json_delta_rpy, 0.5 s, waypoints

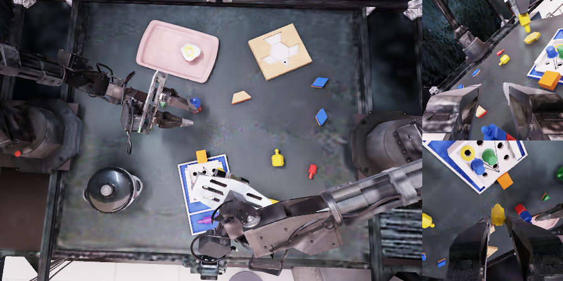R -92 -19 147, 33 21 -92, 30 90 31, 16. L 46 58 116, -27 -94 -20, -72 34 -60, 29. Camera -104 4 708, 15 1 -99, 4 -100 0

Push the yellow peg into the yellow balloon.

{"right": {"position": {"x": -31.4, "y": 6.6, "z": -37.7}, "rotation": {"roll": -10.8, "pitch": 17.0, "yaw": 1.1}, "grip": 0.02}, "left": {"position": {"x": 0.1, "y": 0.0, "z": -0.4}, "rotation": {"roll": 0.1, "pitch": 0.0, "yaw": 0.0}, "grip": 0.43}}
